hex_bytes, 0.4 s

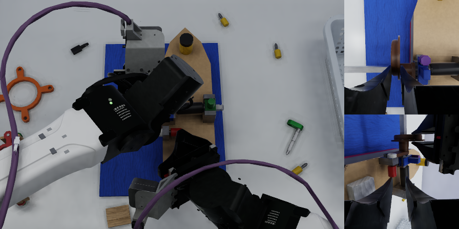R 21 722 237, -59 41 70, 0 -86 51, 20. L -43 717 314, -3 70 71, 100 2 2, 13. Camera 860, 1 93 37, 100 -1 0

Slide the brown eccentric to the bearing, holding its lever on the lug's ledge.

77781080C878AA37B7FFF8077F5801800800800E2E
